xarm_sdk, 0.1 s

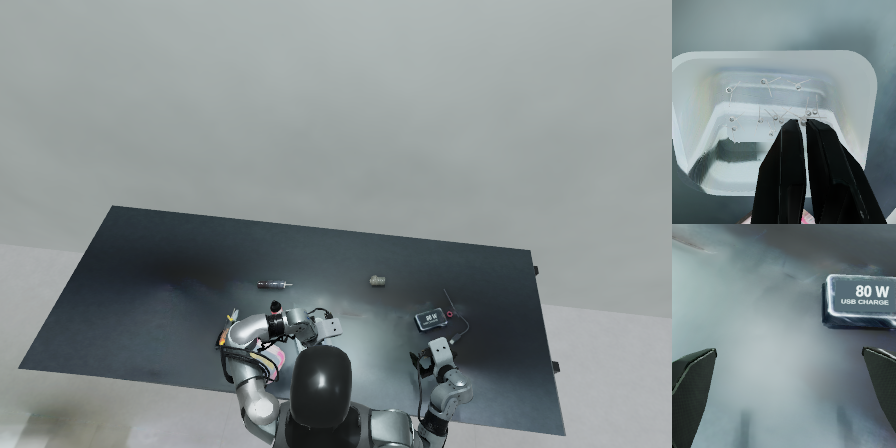R 238 -275 107, 72 32 -62, 40 -92 -2, 82. L 244 43 70, 7 -21 -98, -93 -36 1, 4. Camera -98 -9 1217, 57 2 -82, 7 -100 2
right.set_servo_cartesian([238.5, -274.7, 107.2, -178.3, -51.9, 22.2])
right.set_gripper_position(850)
left.set_servo_cartesian([244.3, 42.7, 69.5, 179.3, -12.6, -68.7])
left.set_gripper_position(40)

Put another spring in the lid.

right.set_servo_cartesian([238.5, -274.8, 107.4, -178.4, -51.9, 22.3])
left.set_servo_cartesian([246.8, 40.5, 74.5, 179.7, -13.4, -68.7])
left.set_gripper_position(11)
